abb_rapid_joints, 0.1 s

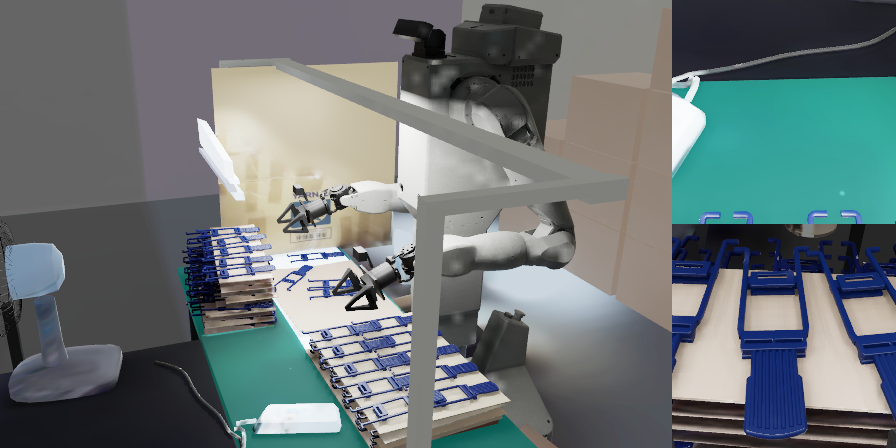R joints 30 -3 -5 126 -4 -28 1, 451 -269 236, 93 -3 -36, -3 -100 1, 79. L joints -32 4 2 -125 3 26 0, 437 249 214, 92 1 -39, 0 -100 -2, 89. Camera 950 1645 960, -31 -89 -34, -94 33 0
T_ROB_R: MoveAbsJ [30.1,-3.3,-5.5,126.2,-4.3,-27.5,0.8], vmax, fine, tool0;
T_ROB_R: g_MoveTo 78.6;
T_ROB_L: MoveAbsJ [-32.0,4.2,2.2,-125.4,3.3,26.2,-0.4], vmax, fine, tool0;
T_ROB_L: g_MoveTo 88.9;

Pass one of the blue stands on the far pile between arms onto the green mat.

T_ROB_R: MoveAbsJ [28.6,-4.3,-9.2,125.4,-6.8,-29.6,2.4], vmax, fine, tool0;
T_ROB_R: g_MoveTo 64.7;
T_ROB_L: MoveAbsJ [-31.8,4.2,2.1,-125.7,3.2,26.6,-0.5], vmax, fine, tool0;
